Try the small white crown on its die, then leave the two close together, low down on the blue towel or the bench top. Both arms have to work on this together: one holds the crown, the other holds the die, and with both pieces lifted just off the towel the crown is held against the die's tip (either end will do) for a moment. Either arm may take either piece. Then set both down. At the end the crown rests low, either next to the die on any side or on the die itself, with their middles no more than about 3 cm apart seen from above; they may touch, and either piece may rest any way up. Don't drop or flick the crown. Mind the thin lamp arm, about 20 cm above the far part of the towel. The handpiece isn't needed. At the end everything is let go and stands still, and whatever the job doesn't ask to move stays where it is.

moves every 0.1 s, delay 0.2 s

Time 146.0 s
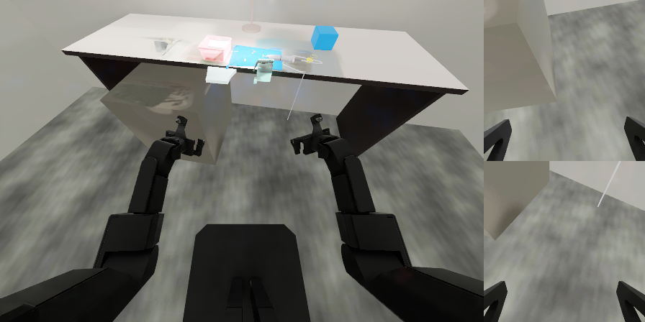C560 R562610347477561576593491535099e592601237 L449612346523562575594507465099e420601236

R477456497499481499500 L525451498501519501500
R476457497499481499500 L524452499501519501500
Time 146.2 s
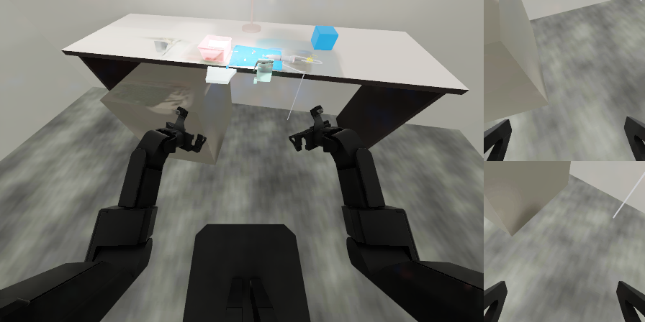C560 R558604346469562572589492545099e594599240 L452606345531564571590505456099e417599239

R476458496499481498500 L525453497500519501500
R477460495498482498500 L523454498500518502500
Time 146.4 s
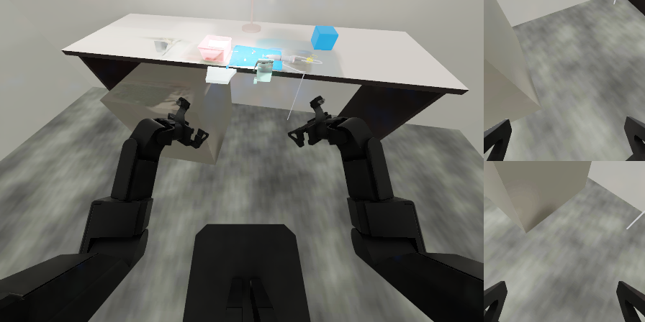C560 R552593345456564563580495560099e598595248 L459595343544565562580503441099e413595246

R476459495498481498500 L524454497500519502500
R476460496498481498500e524464539 L524456497500519502500e476463540
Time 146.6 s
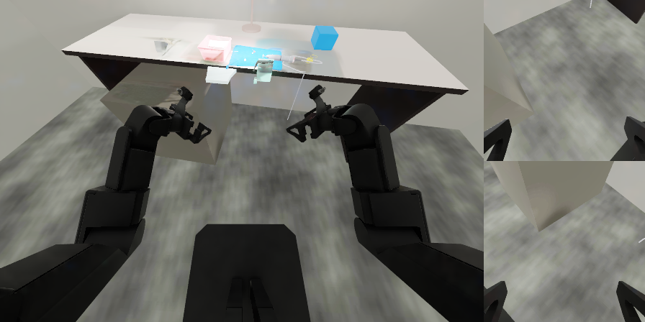C560 R548588344450565557573496568099e600593252 L463589343549566557574502433099e412593251

R478462497498482497500e527457540 L523457498499519502500e474456541
R483466495498482494500 L518462497498519506500
